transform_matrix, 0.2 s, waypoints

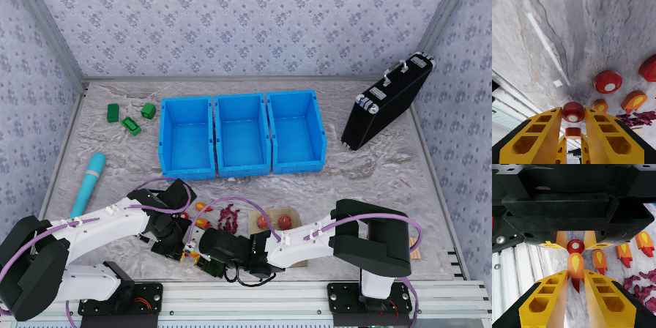R 101 111 45, 24 64 -73, 94 -35 1, 21. L 121 161 33, -8 -20 -98, 93 -37 0, 29. Camera -164 -2 934, 52 0 -86, -1 -100 0
right matrix: 0.255 0.936 0.244 0.101 0.685 -0.353 0.638 0.111 0.683 0.005 -0.730 0.045; gripper: 0.021
left matrix: 0.361 0.929 -0.083 0.121 0.908 -0.371 -0.197 0.161 -0.214 -0.004 -0.977 0.033; gripper: 0.029

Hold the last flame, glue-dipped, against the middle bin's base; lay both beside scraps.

right matrix: 0.272 0.936 0.224 0.099 0.735 -0.352 0.580 0.102 0.622 0.007 -0.783 0.023; gripper: 0.000
left matrix: 0.341 0.938 -0.055 0.124 0.930 -0.346 -0.122 0.174 -0.134 -0.010 -0.991 0.025; gripper: 0.000
